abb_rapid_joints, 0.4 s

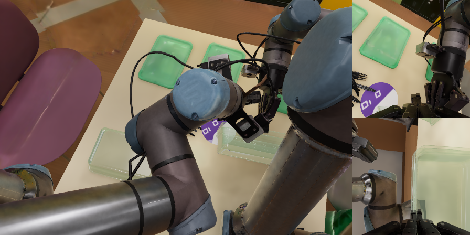R joints 75 -63 98 -55 -91 90, 321 -254 147, -92 21 -34, 33 -8 -94, 3. L joints 18 -88 123 -158 -76 113, 366 -171 219, 39 -43 -81, -8 -90 43, 0. Camera 67 -5 769, 42 -1 -91, -1 -100 0
T_ROB_R: MoveAbsJ [75.3,-63.1,97.9,-54.9,-91.1,90.1], vmax, fine, tool0;
T_ROB_R: g_MoveTo 2.6;
T_ROB_L: MoveAbsJ [18.4,-88.0,122.5,-158.1,-75.7,112.7], vmax, fine, tool0;
T_ROB_L: g_MoveTo 0.0;

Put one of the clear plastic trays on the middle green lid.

T_ROB_R: g_MoveTo 0.1;
T_ROB_L: MoveAbsJ [12.4,-83.6,123.7,-164.2,-74.7,126.5], vmax, fine, tool0;
